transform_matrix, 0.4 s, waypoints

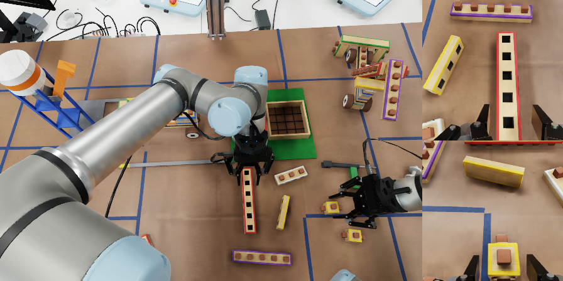R 333 -330 25, -1 63 -78, 100 2 0, 51. L 404 -86 60, -57 0 -82, 0 100 0, 47. Camera 192 -19 828, 41 5 -91, 0 -100 -5
right matrix: -0.017 1.000 -0.015 0.333 0.779 0.022 0.627 -0.330 0.627 -0.001 -0.779 0.025; gripper: 0.051
left matrix: -0.822 -0.005 -0.570 0.404 -0.004 1.000 -0.002 -0.086 0.570 0.000 -0.822 0.060; gripper: 0.047

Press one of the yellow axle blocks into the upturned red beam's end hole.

right matrix: -0.024 0.999 -0.023 0.333 0.773 0.034 0.633 -0.326 0.634 -0.002 -0.773 0.021
left matrix: -0.827 0.000 -0.562 0.403 -0.001 1.000 0.002 -0.086 0.562 0.002 -0.827 0.060
